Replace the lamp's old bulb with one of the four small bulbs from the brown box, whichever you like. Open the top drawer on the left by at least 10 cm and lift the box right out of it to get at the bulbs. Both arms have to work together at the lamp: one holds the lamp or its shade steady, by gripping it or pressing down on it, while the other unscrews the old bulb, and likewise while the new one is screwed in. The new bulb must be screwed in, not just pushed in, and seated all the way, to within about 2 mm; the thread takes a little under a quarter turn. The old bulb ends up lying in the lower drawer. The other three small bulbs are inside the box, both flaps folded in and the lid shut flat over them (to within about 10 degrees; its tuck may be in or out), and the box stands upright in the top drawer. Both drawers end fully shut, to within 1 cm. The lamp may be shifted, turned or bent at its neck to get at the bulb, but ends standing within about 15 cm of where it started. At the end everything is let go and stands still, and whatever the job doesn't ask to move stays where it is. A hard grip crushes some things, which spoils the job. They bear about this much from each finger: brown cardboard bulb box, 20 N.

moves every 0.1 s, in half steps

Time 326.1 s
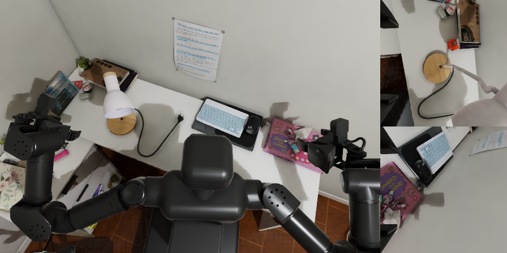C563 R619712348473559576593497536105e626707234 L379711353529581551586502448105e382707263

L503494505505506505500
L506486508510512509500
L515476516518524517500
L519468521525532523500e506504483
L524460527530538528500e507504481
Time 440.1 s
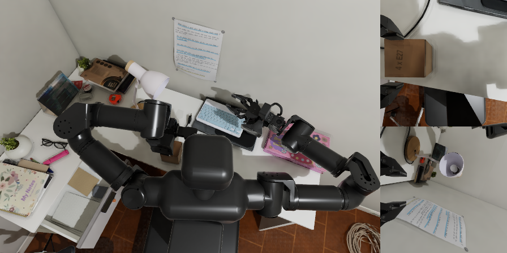C563 R541705384417500555552465578042e642698289 L477739342505600498479499402081e406668333

L488502505506500518524
L495502503502498509511e519470497
Le506480491
hold
hold
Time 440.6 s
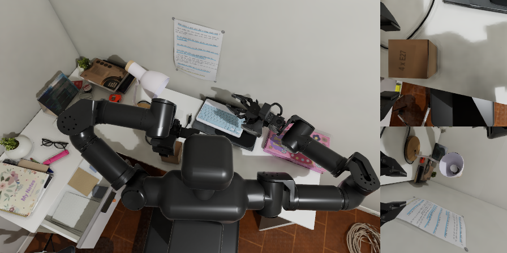C563 R541705384417500555552465578042e642698289 L476740342499600500479499402099e410663333

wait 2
L501516504
L502534507
L501548502e508492502
L500552500500498500500e509488498
L496546499
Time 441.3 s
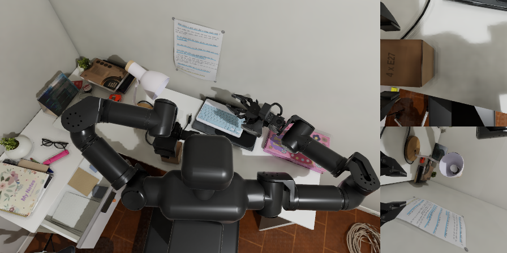C563 R541705384417500555552465578042e642698289 L477749344500600501480501402099e412662334

L497540495
L499524496
L499510496e501492496
Le500490492
hold
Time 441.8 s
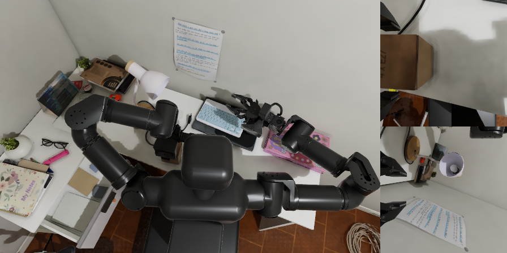C563 R541705384417500555552465578042e642698289 L477753344500600501481501402099e413662335

hold
L498500500500502500495
L498500500500502500495
L500500500500500500491
L500500500500500500491
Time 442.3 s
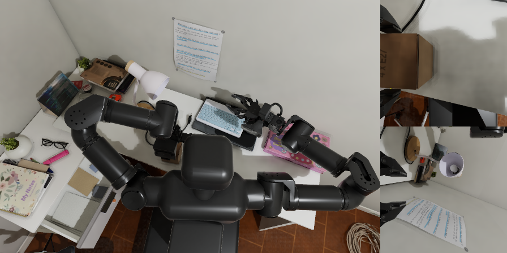C563 R541705384417500555552465578042e642698289 L476753343499600501480501402091e413663335

L500500500500500500491
L500500500500500500491
L500500500500500500491
L500500500500500500491
L500500500500500500491
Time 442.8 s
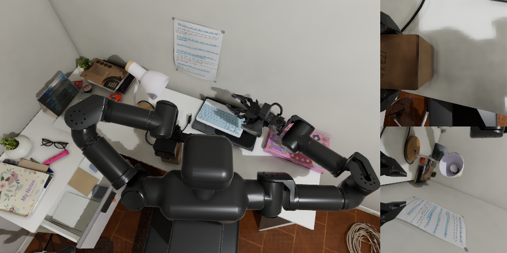C563 R541705384417500555552465578042e642698289 L476753343499600501480501402081e413662335

L500500500500500500495
L500500500500500500495
L500500500500500500495
L500500500500500500506
hold
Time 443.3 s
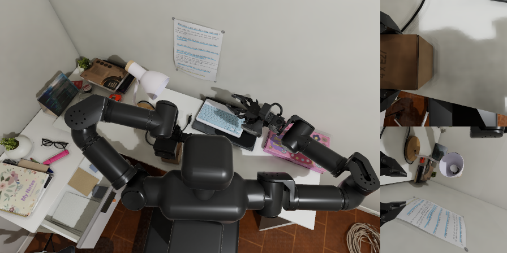C563 R541705384417500555552465578042e642698289 L476753343499600501480501402081e413662335

hold
L500484500
L500470500
L499466504
L497470505500500500500e497472472
L491478504500500502500e499472473
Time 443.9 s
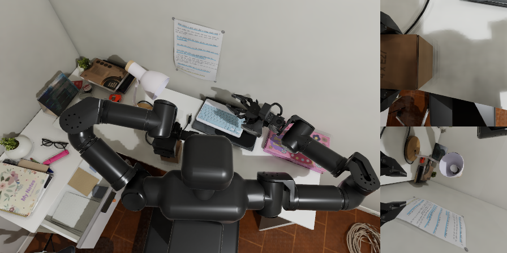C563 R541705384417500555552465578042e642698289 L476747343499600499480499402081e411659331

L486484505499500504500
L477490502494500509500
L466490504493500511500
L443490504487502517500e487490478
L420488505482502524500e485486469
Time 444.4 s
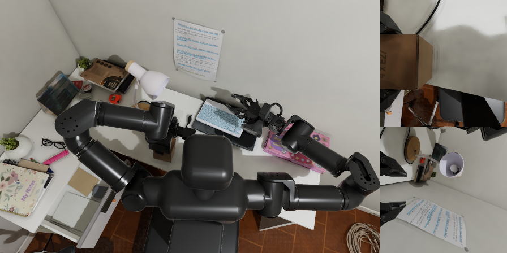C563 R541705384417500555552465578042e642698289 L469744344491599493479491403081e410657328

L393488500480500532500
L375488496477498535500
L370492484478494532500
L368494477483488527500
L369502465488486522500
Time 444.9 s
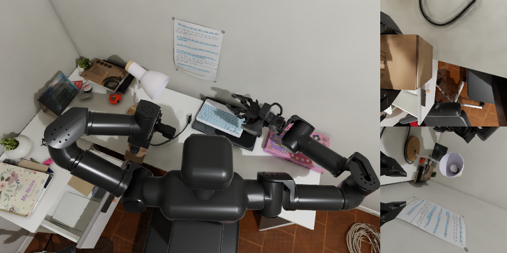C563 R541705384417500555552465578042e642698289 L436740342464590475488468406081e401654312

L370508459492484516500
L374520452496482509500
L376526451501480504500
L383542448507480496500e487494377
L389554450513482491500e503490379
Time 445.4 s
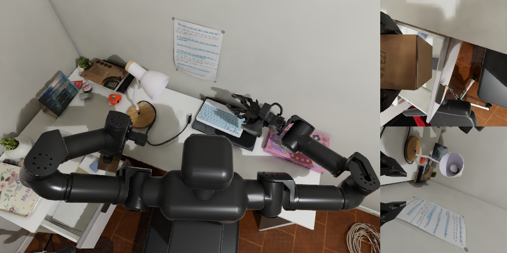C563 R541705384417500555552465578042e642698289 L405747332464589472501470405081e394655286

L400574454518484484500
L409590459522486477500
L432608467522490468500
L446618476523494467500
L467626485522500468500
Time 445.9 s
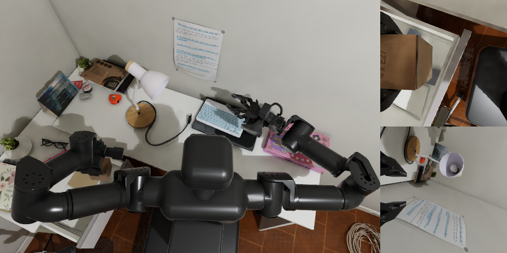C563 R541705384417500555552465578042e642698289 L389770327485598489501489401081e394658269

L479628493519504472500
L491616496511504482500e462552538
L493604494504500491500e466550545
L497580495
L495564495
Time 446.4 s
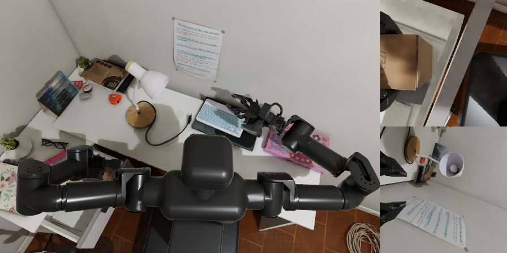C563 R541705384417500555552465578042e642698289 L387798326500600499498499400081e385672276

L494542499
L496530499
L494514500
L496504499
L496500499
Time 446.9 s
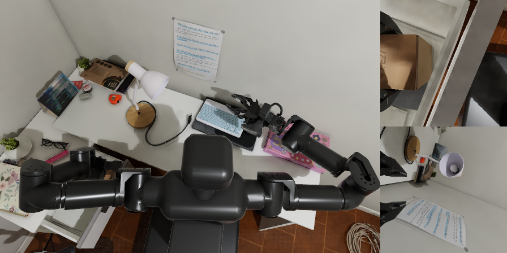C563 R541705384417500555552465578042e642698289 L387803326500600499498499400081e383676278

hold
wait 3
L498502500500500500514
L498502500500500500509
L500500500502500500506
hold
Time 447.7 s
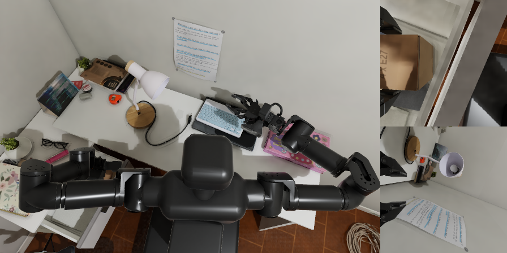C563 R541705384417500555552465578042e642698289 L386803326500600500498500400090e383675278

hold
hold
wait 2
L500484502
L500468502
L506448501500504500495
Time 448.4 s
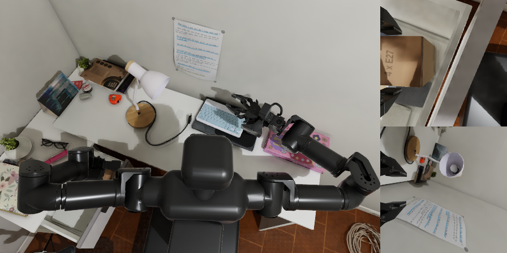C563 R541705384417500555552465578042e642698289 L386799326499600500498500400089e385672277

L514436501500508498495
L531430501500518498478
L546428499500528500480
L565420496502536500461e544432482
L573414496502540499471e553428478
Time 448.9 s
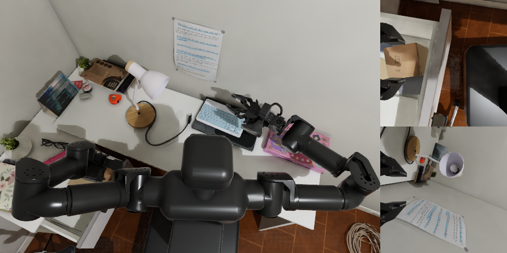C563 R541705384417500555552465578042e642698289 L396780325500600500477500403053e393659271

L581434487500532500463
L583454482500522500476
L587476474500512498474
L581488471500506500484
L566500475500502500488
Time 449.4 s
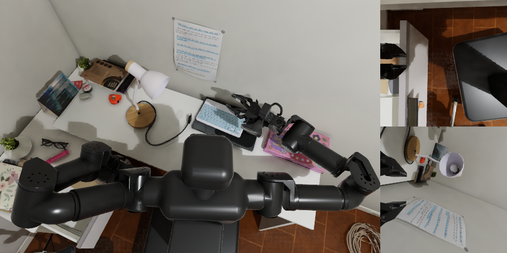C563 R541705384417500555552465578042e642698289 L415772320499600500464500407011e400650266

L550506482500502500495
L532514489e497498520
L525518492e491500527
L514526493501500502495
L512534495501500502495
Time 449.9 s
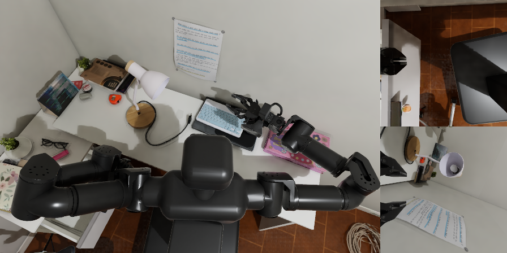C563 R541705384417500555552465578042e642698289 L421777318498600502463501407001e398652271

L508544494500500502500
L500548498501500504500
L494538499
L495526497500500502500
L485516502
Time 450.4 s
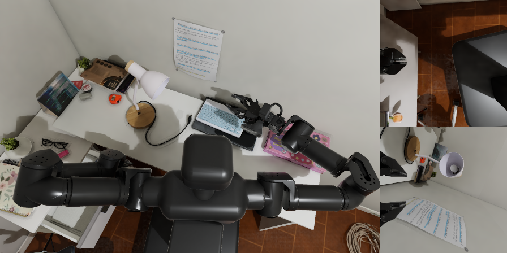C563 R541705384417500555552465578042e642698289 L421785318495600503463501407000e391659280

L482514506501500504500
L470508511502500507500
L464504514502500507500
L443502521503500511500
L429502528506500516500
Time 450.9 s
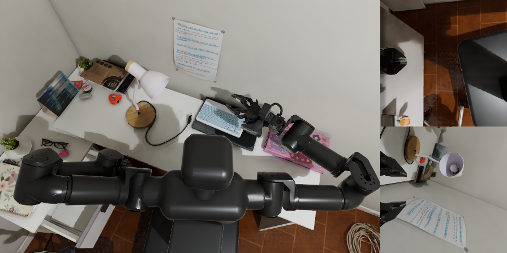C563 R541705384417500555552465578042e642698289 L415787320492600504462501408000e390660281

L402498537510498527500
L393498541513496532500e503494530
L395498542513496532500e501498535
L399498541511498530500
L399496541511500530500
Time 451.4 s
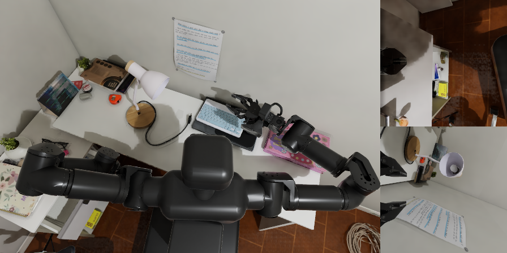C563 R541705384417500555552465578042e642698289 L391787329467594513463500407000e390660288

L397496542513500530500
L397494540513498530500
L402494539513498530500
L420494532509498523500
L436494525505498514500
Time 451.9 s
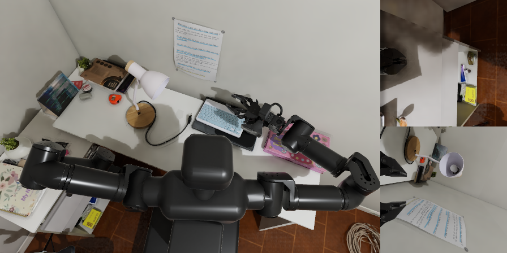C563 R541705384417500555552465578042e642698289 L370787338449583521463500407000e388665293

L454496517502500507500
L463496516
L477496509
L486496505
L493496504
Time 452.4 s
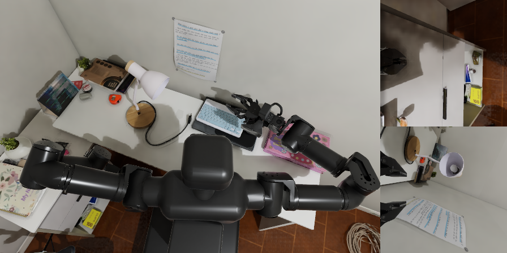C563 R541705384417500555552465578042e642698289 L366787339447582521462500407000e387666293

L493496504
L493496504
L493496502
L495496503
L496498501
L496498501
L507490498
L518484494
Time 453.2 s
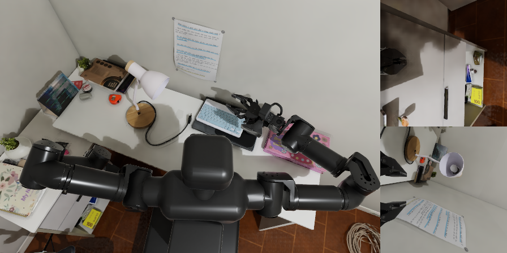C563 R541705384417500555552465578042e642698289 L365785340446582522463500407000e388664293

L541476485
L560474476
L567472471
L566472473
L553480478
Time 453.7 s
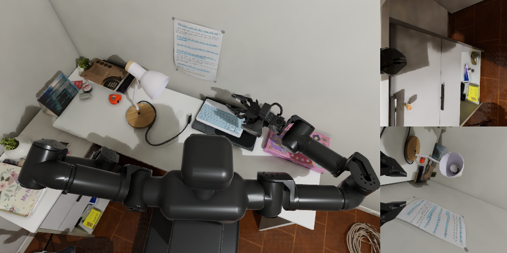C563 R541705384417500555552465578042e642698289 L377778335446581522463500407000e391659292

L541488485
L523494491
L514500495
L507502498
L505502497
L505502497
L505502497
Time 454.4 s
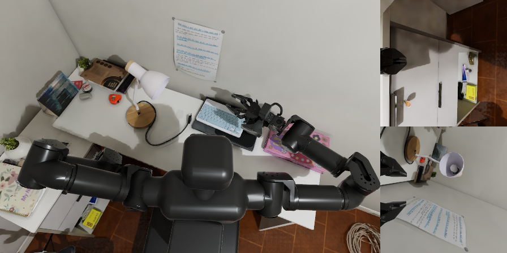C563 R541705384417500555552465578042e642698289 L380776334446581522463500407000e392658291

L505502497
hold
hold
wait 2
L500500500500500500540
L500500500500500500540
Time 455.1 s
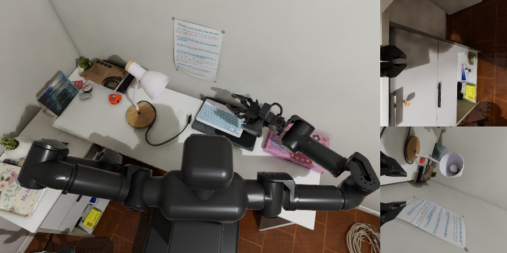C563 R541705384417500555552465578042e642698289 L381776334446582522463500407018e392658291

L500500500500500500540
L500500500500500500523
L500500500500500500511
hold
hold
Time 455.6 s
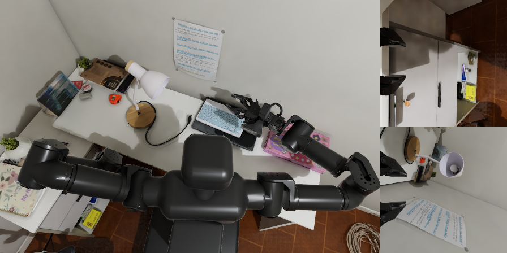C563 R541705384417500555552465578042e642698289 L381776334446582522463500407050e392658291

hold
hold
hold
hold
hold
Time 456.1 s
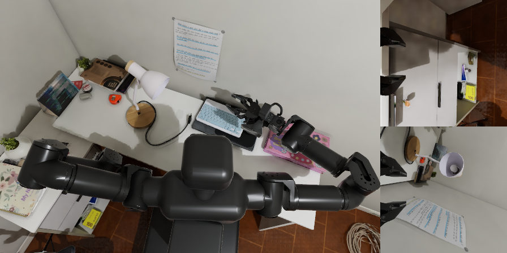C563 R541705384417500555552465578042e642698289 L381776334446582522463500407050e392658291

hold
hold
hold
hold
hold
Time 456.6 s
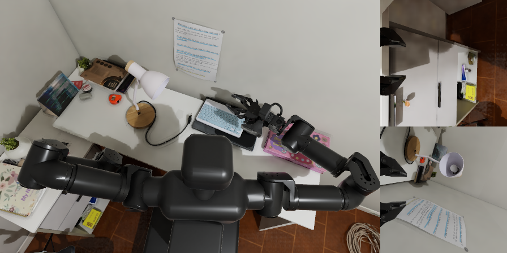C563 R541705384417500555552465578042e642698289 L381776334446582522463500407050e392658291

done
